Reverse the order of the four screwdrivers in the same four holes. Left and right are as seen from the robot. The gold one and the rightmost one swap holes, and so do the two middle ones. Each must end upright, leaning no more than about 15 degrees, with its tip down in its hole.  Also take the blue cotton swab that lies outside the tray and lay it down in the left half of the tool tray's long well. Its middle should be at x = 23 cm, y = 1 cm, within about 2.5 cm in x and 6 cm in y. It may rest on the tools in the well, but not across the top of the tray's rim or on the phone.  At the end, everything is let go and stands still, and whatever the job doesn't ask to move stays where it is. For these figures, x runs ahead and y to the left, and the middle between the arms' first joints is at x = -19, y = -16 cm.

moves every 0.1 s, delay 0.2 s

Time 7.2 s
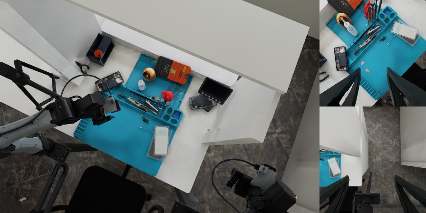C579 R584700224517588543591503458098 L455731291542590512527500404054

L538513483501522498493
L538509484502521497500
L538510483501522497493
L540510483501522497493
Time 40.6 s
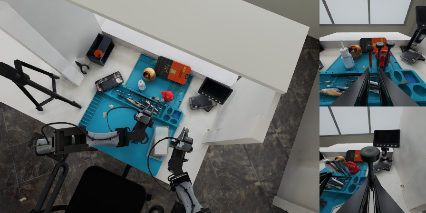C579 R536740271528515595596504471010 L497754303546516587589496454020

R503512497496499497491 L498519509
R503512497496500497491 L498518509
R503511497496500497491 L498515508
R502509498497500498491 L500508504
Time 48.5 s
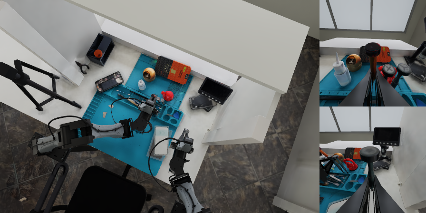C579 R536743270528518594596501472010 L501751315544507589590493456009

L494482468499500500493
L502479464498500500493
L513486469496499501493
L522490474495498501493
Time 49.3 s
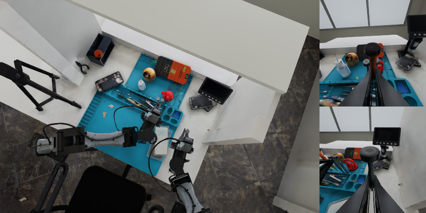C579 R536743270528518594596501472010 L510743301544517588589499455009

L513525501497498500493
L509523504
L507520506
L507519508
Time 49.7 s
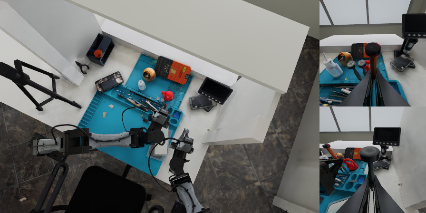C579 R536743270528518594596501472010 L515747301544519588590498456009

L504519509
L504519509
L504517508
L505517507
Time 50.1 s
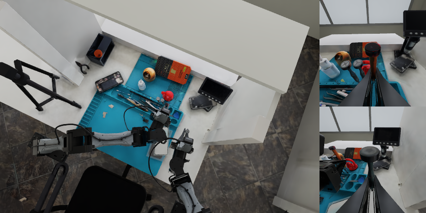C579 R536743270528518594596501472010 L516749303543519588590498456009

L505517508
L505517508
L503516506
L502515503
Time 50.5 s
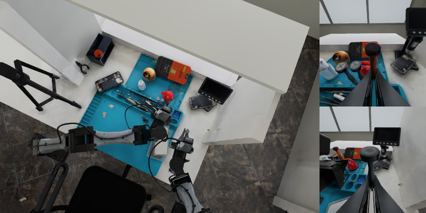C579 R536743270528518594596501472010 L517750305543519588590497456009

L502513501
L502513501
L502513501
L501514501
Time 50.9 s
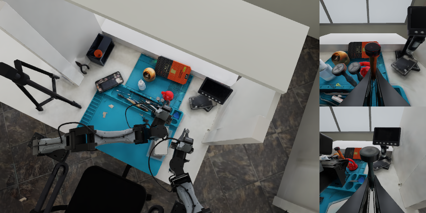C579 R536743270528518594596501472010 L518750306543519588590497456009

L500512500
L500507500
hold
hold
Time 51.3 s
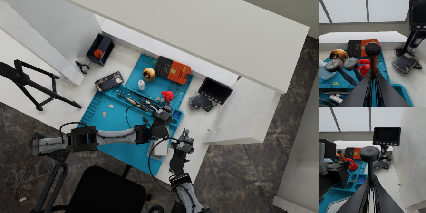C579 R536743270528518594596501472010 L518754306543520588590498456009

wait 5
L499503500500500501493
L498506500500500502493
L498507500
L497509500499500503493
L497510500499500503493
L497511500499500503493
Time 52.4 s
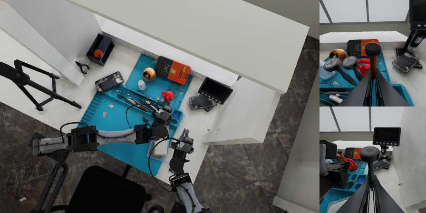C579 R536743270528518594596500472010 L518754306543520588590499456009

L498513500500500503493
L497515500500500504493
L497515500499500503493
L497512500499500503493
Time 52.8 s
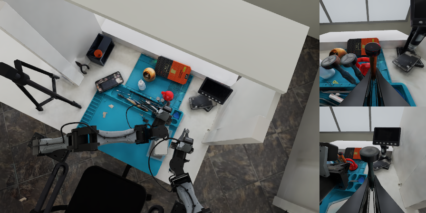C579 R536743270528518594596500472010 L518756306543521588590500456009

L497511500
L497513500500500503493
L497515500499500504493
L497515499499500504493
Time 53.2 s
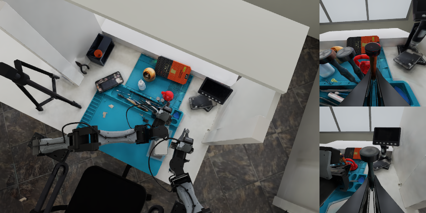C579 R536743270528518594596500472010 L518758306542522588590501456009

L497515499500500504493
L496516499500500504493
L496516499500499504493
L495516499500499504493
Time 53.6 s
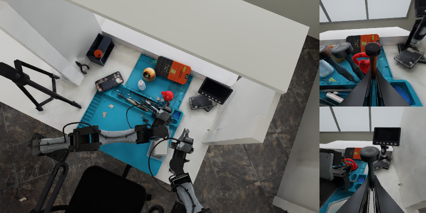C579 R536743270528518594596500472010 L518760306543522588590501456009

L495519499500499505493
L495519499500499505493
L494522499500500506493
L494525499499500506493
L494526499499500507493
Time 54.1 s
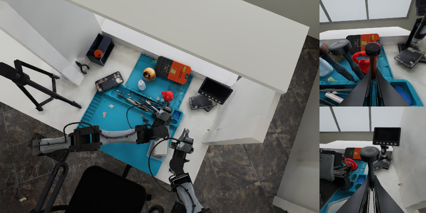C579 R536743270528518594596500472010 L518760306542522588590501456009

L493529499499500507493
L493532498499500508493
L500500500500500500493
hold
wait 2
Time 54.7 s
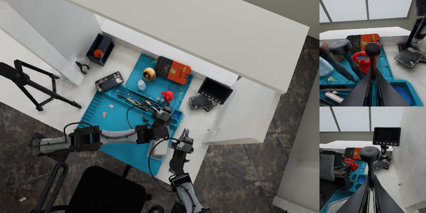C579 R536743270528518594596500472010 L518760306542522588590501457009

L500501500500500500514
L501501499500500500511
L497492488500501499508
L494482477
L488481470
L486474465
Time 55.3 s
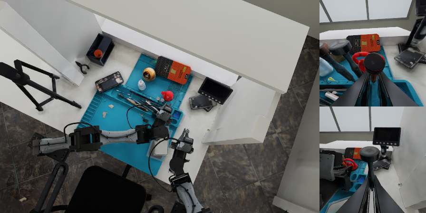C579 R536743270528518594596500472010 L517762306542522588590502457019

L478466470501501492500
L472466480502500490500
L468471489502499492500
L475477494502499496500
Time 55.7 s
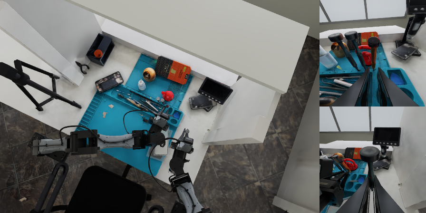C579 R536743270528518594596500472010 L512759298545521587589499454019

L485486498
L493490501
L495493503
L496496502501500502500
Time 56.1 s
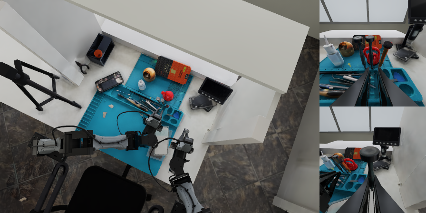C579 R536743270528518594596500472010 L507757298546518587589495455019

L496500504
L496502506
L497505506
L498507506
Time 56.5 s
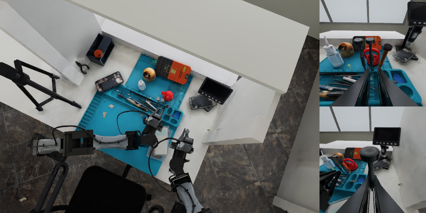C579 R536743270528518594596500472010 L507757299545518587589495455019

L498507503501500503500
L498508501501500503500
L499505500
L499503500
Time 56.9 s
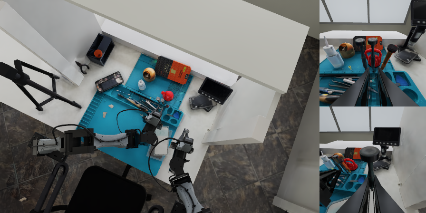C579 R536743270528518594596500472010 L507758300545517588589496455019

L499502500
L499502500
L499502500
L499502500
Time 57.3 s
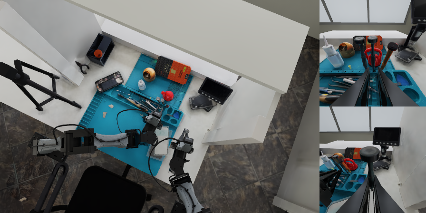C579 R536743270528518594596500472010 L507758300545517588589496455019

hold
hold
hold
L502504507
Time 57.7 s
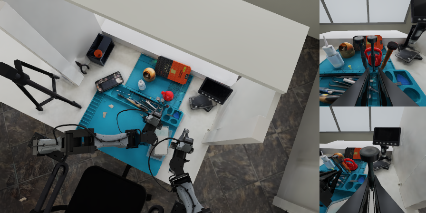C579 R536743270528518594596500472010 L507758300545517588589497455019

L505505513
L507506516
L507502513
L508498510
L509496507
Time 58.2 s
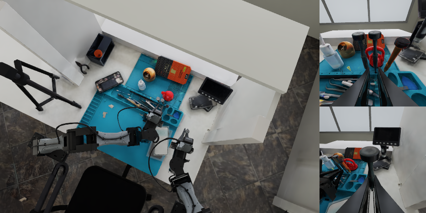C579 R536743270528518594596500472010 L508761305543518588590498456019

L509497507
L508498507
L507499507
L507499507
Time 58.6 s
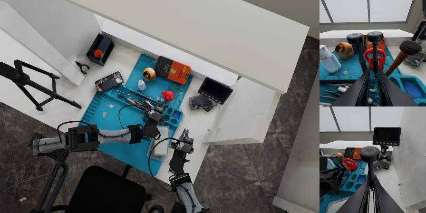C579 R536743270528518594596500472010 L510761308544517588590498456019

L506499505
L504498502
L503498500
L503498500
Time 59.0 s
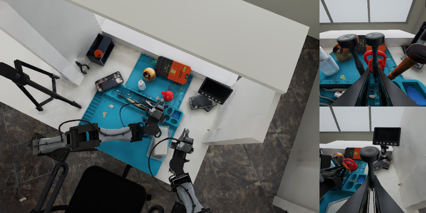C579 R536743270528518594596500472010 L511761309544517588590497456019

L503498500
L503498500
L502499500
L501499500
hold
L501499500500500500481
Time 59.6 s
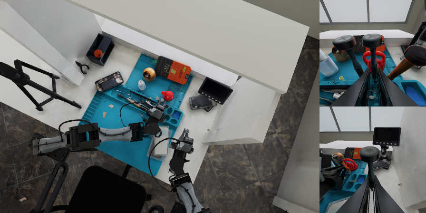C579 R536743270528518594596500472010 L511761309545518588589497455019

L501499500500500500481
L498499501500499500491
L498499501500499500492
L498499501500499500492
